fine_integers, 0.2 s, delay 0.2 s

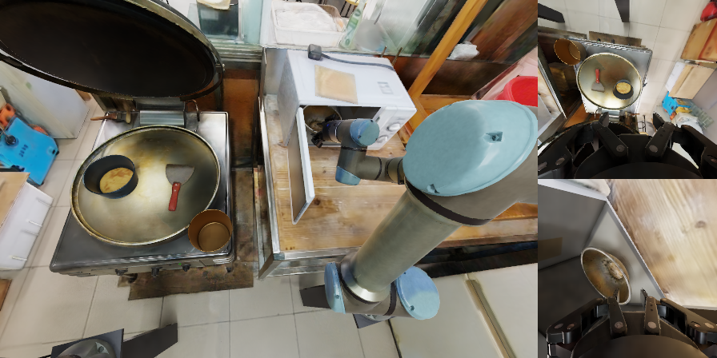R 610 -399 114, 68 0 -73, -57 63 -53, 46. L 380 457 419, 47 -2 -88, 1 100 -2, 88. Camera 76 6 763, 46 -21 -87, -22 -97 11
61017,-39925,11381,-10514,21969,-4144,4568,37988,45715,41911,57,26515,-237,8759

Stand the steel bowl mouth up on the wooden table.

62751,-39832,9496,-10512,21952,-4147,4614,37988,45716,41911,57,26515,-237,8760
